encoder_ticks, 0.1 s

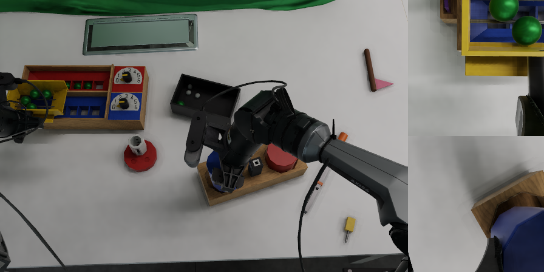R joints 42 100 -76 11 60 -35, 238 -6 125, 0 24 -97, 97 -23 -6, 64. L joints 25 95 -65 -12 49 34, 350 409 110, 31 -2 -95, -7 -100 0, 17. Camera -13 15 858, 39 2 -92, -4 -100 -4
2523,3187,1178,2170,2734,1645,64,2337,3134,1304,1909,2602,2430,17

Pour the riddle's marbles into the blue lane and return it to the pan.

2523,3187,1178,2170,2734,1645,52,2336,3131,1304,1901,2589,2429,2
